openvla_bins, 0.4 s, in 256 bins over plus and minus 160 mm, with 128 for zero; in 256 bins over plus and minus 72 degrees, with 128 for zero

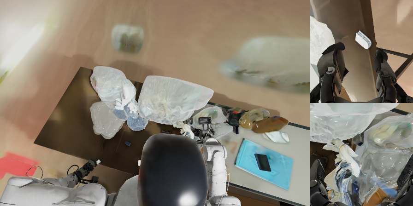R 289 146 1118, -6 -45 89, 100 -6 4, 120. L -409 414 1172, 44 -21 87, -39 83 39, 47. Camera 1273, 2 -48 -88

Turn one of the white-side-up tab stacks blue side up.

128 128 128 128 128 128 255 132 130 135 147 133 117 98
